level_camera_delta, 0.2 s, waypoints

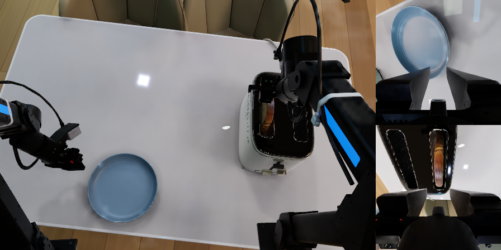R 263 646 363, 10 92 38, -99 5 12, 42. L -264 826 219, 46 87 -14, -84 49 24, 27. Camera 940, 5 92 39, 100 -5 0

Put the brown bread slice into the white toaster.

R500498497500500500501 L497502501500501502501
